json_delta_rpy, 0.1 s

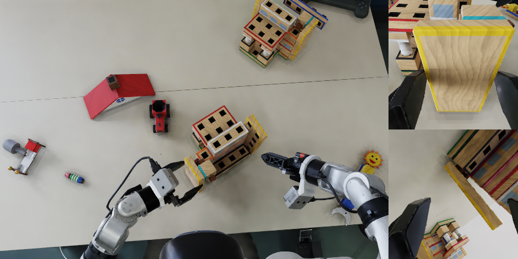R 256 -196 116, 47 52 -71, 3 80 61, 76. L 237 7 92, 45 -84 -29, -88 -48 4, 63. Camera 69 12 950, 31 -2 -95, -8 -100 0

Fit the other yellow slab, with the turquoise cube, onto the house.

{"left": {"position": {"x": 0.2, "y": 0.5, "z": 0.0}, "rotation": {"roll": 0.0, "pitch": -0.1, "yaw": 0.1}, "grip": 0.59}}
